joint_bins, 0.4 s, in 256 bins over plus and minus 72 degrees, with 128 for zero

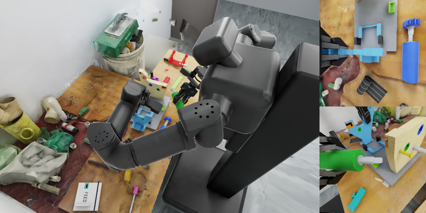R joints 43 -52 13 -146 -118 5 -40, 196 -95 132, 35 59 -72, -52 -52 -68, 44. L joints -77 41 -99 -115 -37 -5 -77, 384 79 147, 25 3 -97, -8 100 1, 12. Camera -1 540 1028, 25 -52 -82, -90 -44 0

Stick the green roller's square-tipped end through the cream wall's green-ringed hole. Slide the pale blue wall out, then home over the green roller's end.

119 153 142 130 138 119 118 0 128 128 128 128 128 128 128 0
